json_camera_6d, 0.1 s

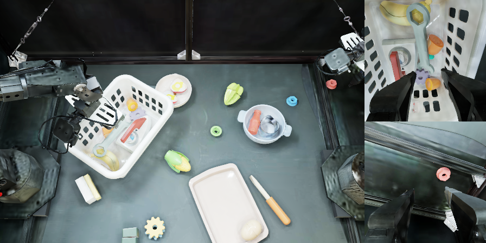R 481 -129 885, 1 44 90, -33 -84 42, 42. L -204 -3 825, 3 40 92, -84 -49 24, 35. Camera 851, -1 -44 -90
{"right": {"position": [0.481, -0.129, 0.885], "rotation": [-0.943, 0.303, -0.138, -0.333, -0.843, 0.423], "gripper": 0.042}, "left": {"position": [-0.204, -0.003, 0.825], "rotation": [-0.544, 0.775, -0.320, -0.838, -0.491, 0.235], "gripper": 0.035}}

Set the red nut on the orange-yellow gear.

{"right": {"position": [0.484, -0.136, 0.891], "rotation": [-0.934, 0.326, -0.147, -0.358, -0.837, 0.414], "gripper": 0.041}, "left": {"position": [-0.212, -0.033, 0.790], "rotation": [-0.502, 0.805, -0.317, -0.864, -0.450, 0.227], "gripper": 0.036}}
